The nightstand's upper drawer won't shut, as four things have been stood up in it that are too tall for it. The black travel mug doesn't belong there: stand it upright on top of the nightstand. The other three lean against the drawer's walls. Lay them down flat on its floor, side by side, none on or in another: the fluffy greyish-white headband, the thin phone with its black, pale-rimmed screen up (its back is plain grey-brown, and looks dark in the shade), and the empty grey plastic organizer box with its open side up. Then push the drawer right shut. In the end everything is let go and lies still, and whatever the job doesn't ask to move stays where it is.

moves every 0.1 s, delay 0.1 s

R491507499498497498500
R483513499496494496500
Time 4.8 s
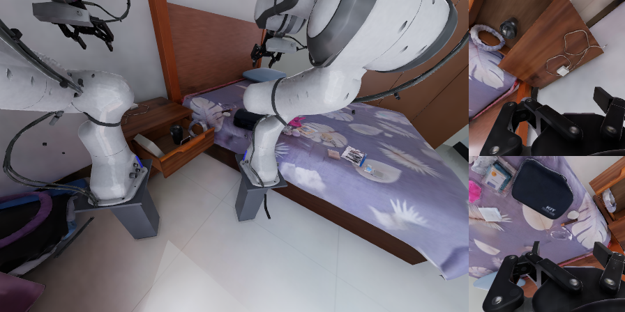C541 R541538479492589545403503477089e558491331 L363537440491588547403502477089e412492297

R472522498494490494500
R464527497492487493500
R464527497492486493500
R463528498492486493500
R462528498492486494500
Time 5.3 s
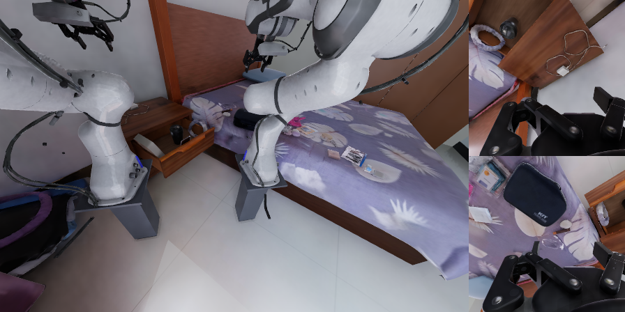C541 R530547477494593536407508464089e560487337 L363537440491588547403502477089e412492297

R460529499492485494500
R468521501495488496500
R466521503495488497500
R464521503495488497500
R459524502494487497500
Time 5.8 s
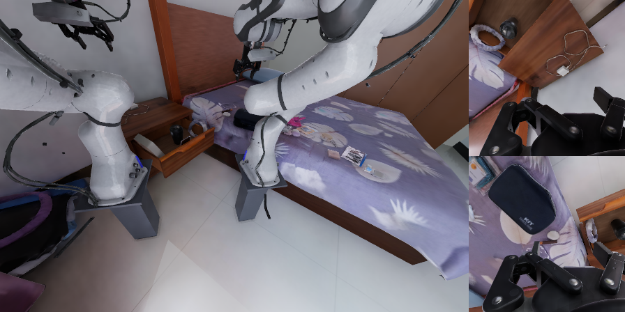C541 R518557476496596527414511450089e561480346 L363537440491588547403502477089e412492297

R465519503495490498500
R464520504495491498500
R462521504495491499500
R458524503495490499500
R464520503496492499500
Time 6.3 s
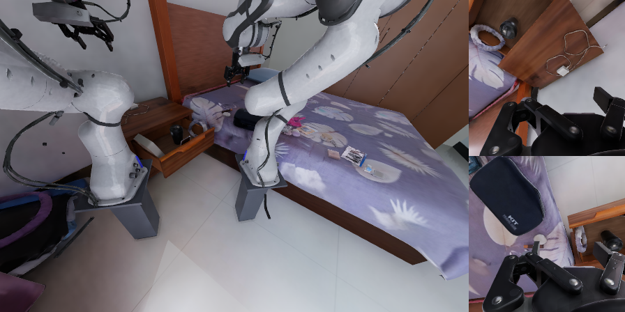C541 R506566475498598520421511440089e559473357 L363537440491588547403502477089e412492297

R463521504496492499500
R461522504497493500500
R456524503496492500500
R463520503497494500500
R462521503497495500500
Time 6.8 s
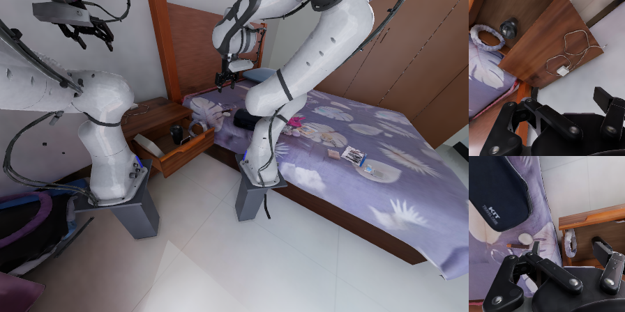C541 R494575474499599515428510431089e554468369 L363537440491588547403502477089e412492297

R460522503497496501500
R455525502497496501500
R462520502497497501500
R461522502497497501500
R459523502497497501500
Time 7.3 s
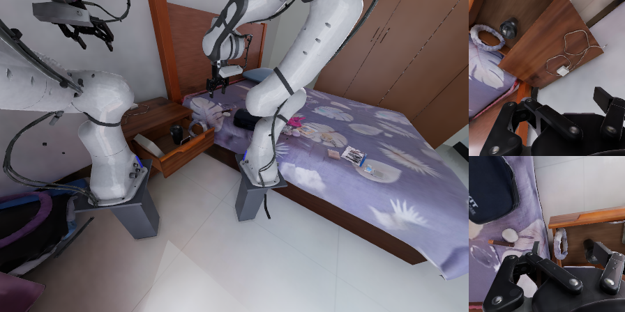C541 R483584474499599512433508427089e547465381 L363537440491588547403502477089e412492297

R455526502497496501500
R462521502497497501500
R461523502497497501500
R460524503498497500500
R456526502498497500500
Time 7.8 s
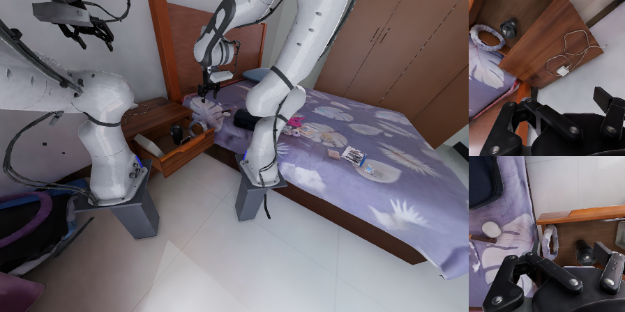C541 R471592473499600507437505423089e539465393 L363537440491588547403502477089e412492297

R463522503
R463523504499497500500
R462524505
R458527504499497500500
R464522503
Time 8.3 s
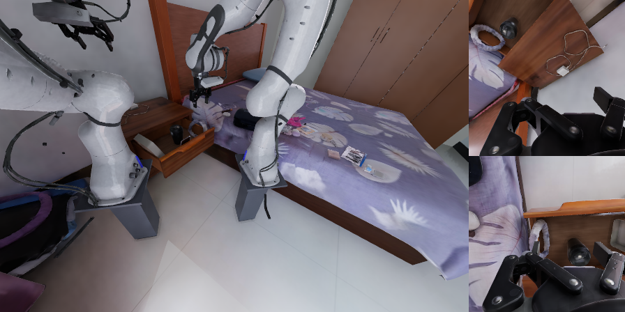C541 R458601472500600504440503420089e531468405 L363537440491588547403502477089e412492297

R463524503499498500500
R461525504500498500500
R457527504500497500500
R464523504
R462524504
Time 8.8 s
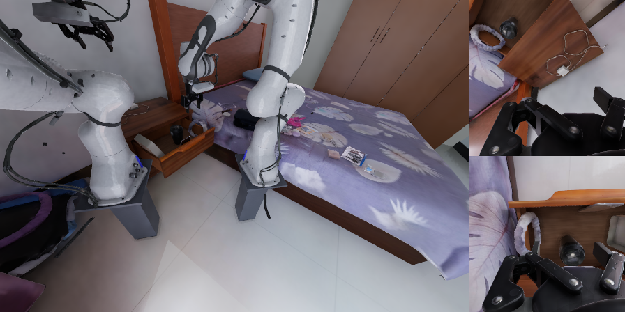C541 R446611471500600502443502418089e522473416 L363537440491588547403502477089e412492297

R461525504500498501500
R459526504
R465522504
R469521505500499500500
R473517506
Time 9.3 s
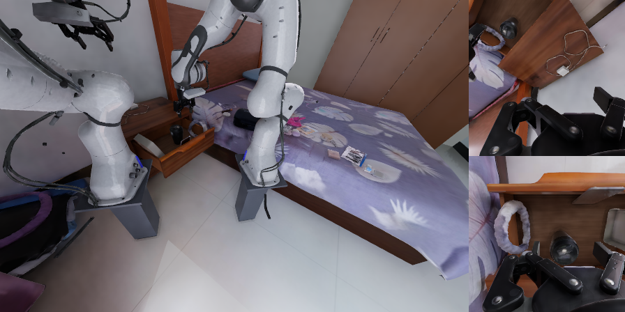C541 R435619470500600500445500416089e514479424 L363537440491588547403502477089e412492297

R476514507
R479512507502499500500
R483510506
R487507506
R489505506
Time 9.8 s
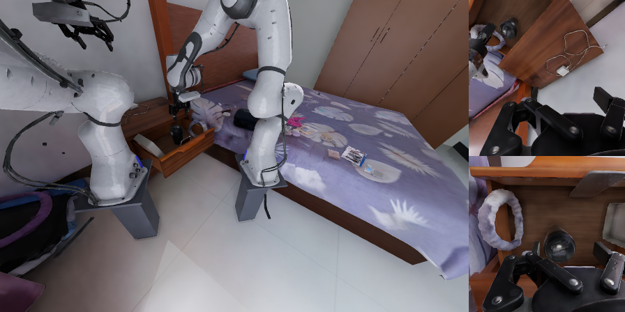C541 R428625470500600499447499415089e509484428 L363537440491588547403502477089e412492297

R490504506
R489504505502500500500
R489504505
R491504505
R493502505
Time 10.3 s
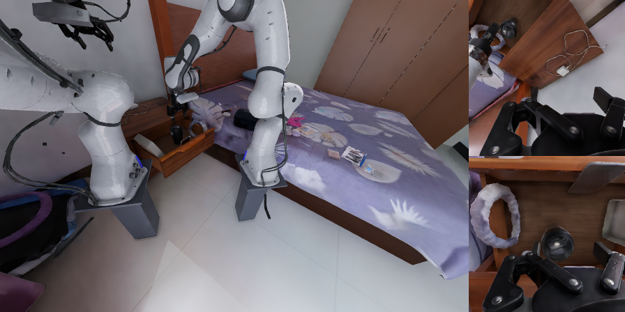C541 R426627470499600498447498415089e507486430 L363537440491588547403502477089e412492297

R496500505
R497499505
R498498505
R498498505
R498498505
R498498505
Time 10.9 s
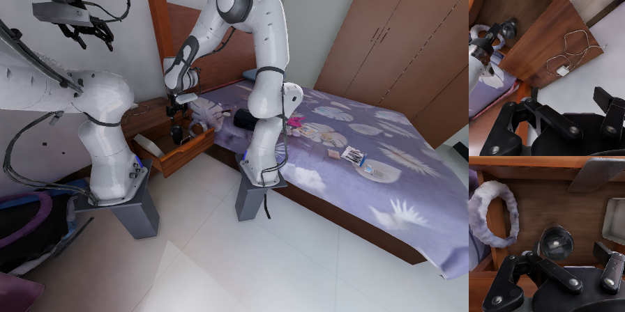C541 R425627470499600499447499415089e506487430 L363537440491588547403502477089e412492297

R498498504
R499499502
hold
hold
hold
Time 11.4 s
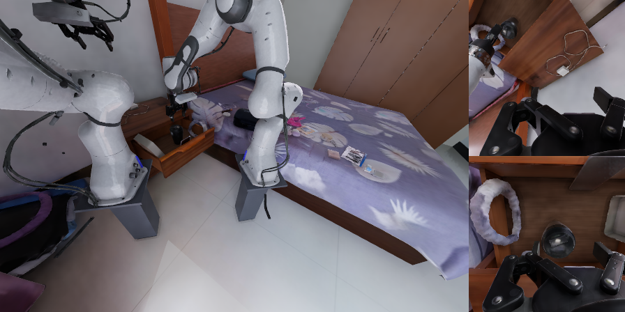C541 R424627471500600500447500415089e505488430 L363537440491588547403502477089e412492297

hold
R501510500
R501521500
R500534500
R498543501
R497544501
R496542502
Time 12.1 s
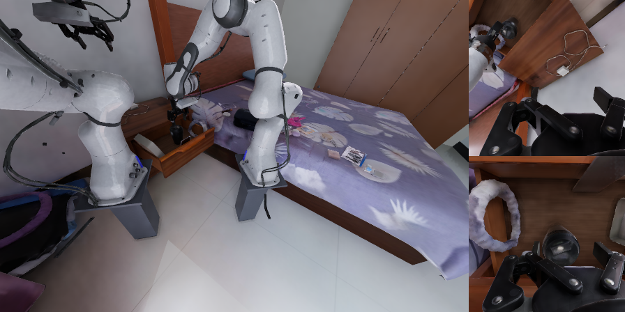C541 R426637471501600500447501415089e502492432 L363537440491588547403502477089e412492297

R495536502
R495531502
R494527503
R493526503
R489521506
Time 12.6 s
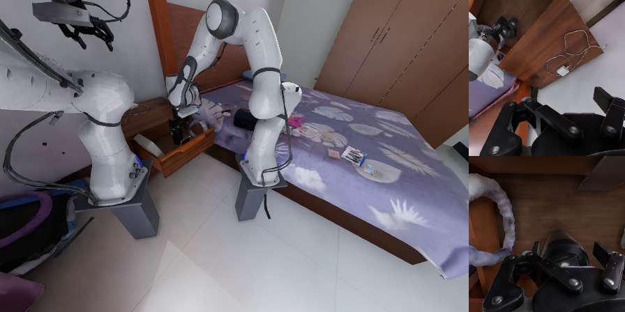C541 R425649471501600500447501415089e497500436 L363537440491588547403502477089e412492297

R485517508
R486511508
R486507508
R488505508
R489504507
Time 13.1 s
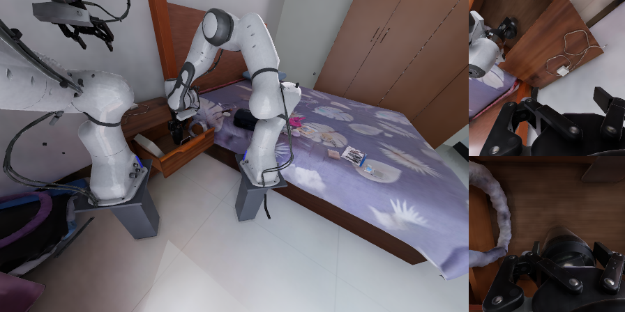C541 R421654473500600500447500415089e494505438 L363537440491588547403502477089e412492297

R492503506
R493503505
R493502505
R493502505
R494502504
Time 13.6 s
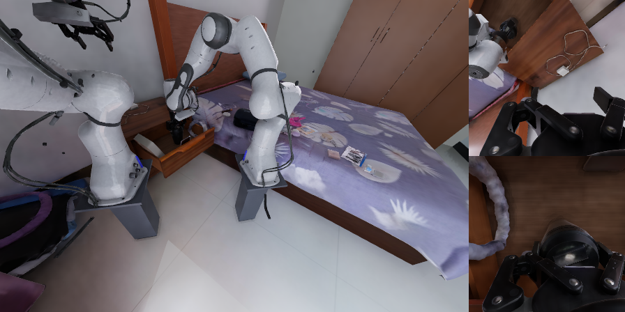C541 R418655475498600501447500415089e493508439 L363537440491588547403502477089e412492297

R496502503
R499501501
hold
hold
R502500500
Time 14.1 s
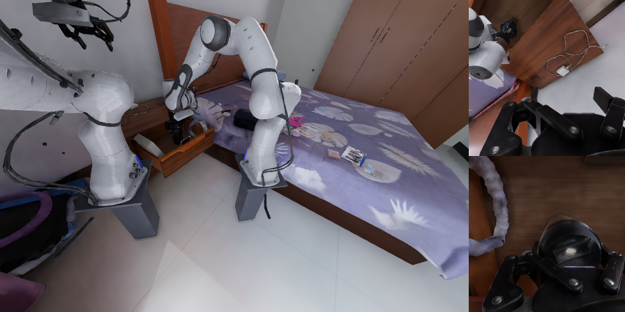C541 R416655476498600501447500415089e492509439 L363537440491588547403502477089e412492297

R502499499
R502499499
R501500499
hold
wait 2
R502499499
